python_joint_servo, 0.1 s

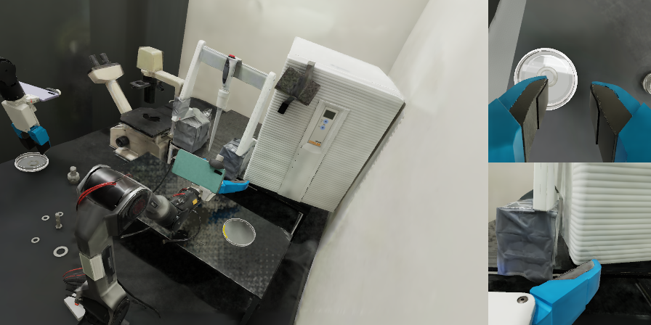R joints -1 88 -30 0 -55 137, 517 -300 213, 100 -5 -6, -5 -100 1, 157. L joints 10 76 -70 3 68 133, 301 327 91, 27 5 -96, 17 -98 0, 41. Camera -242 -525 782, 82 19 -54, 38 -88 27
right.servo_j([-0.021, 1.529, -0.521, -0.006, -0.960, 2.393])
right.gripper.move(0.157)
left.servo_j([0.176, 1.331, -1.219, 0.047, 1.194, 2.314])
left.gripper.move(0.041)

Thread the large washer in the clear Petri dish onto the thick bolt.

left.servo_j([0.243, 1.380, -1.212, 0.037, 1.181, 2.421])
left.gripper.move(0.040)
